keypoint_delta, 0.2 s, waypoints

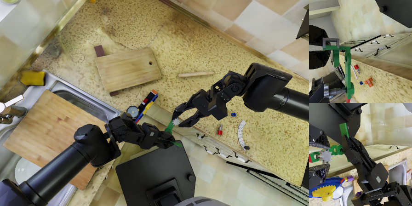R 181 618 50, -52 74 -43, -74 -15 65, 33. L 172 659 -32, 85 50 -18, 41 -38 83, 6. Camera 799, 14 97 19, 99 -14 0

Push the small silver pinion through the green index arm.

R501504502476495522524505479 L500500500498502495503498505
